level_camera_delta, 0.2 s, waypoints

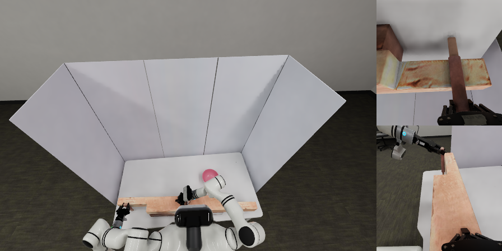R -78 1264 355, -72 70 -2, -3 0 100, 0. L -447 1235 315, -2 44 90, -100 0 -2, 30. Camera 1421, 0 75 66, 100 -1 0

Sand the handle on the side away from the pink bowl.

R503503500501500499500 L476503494494500500470
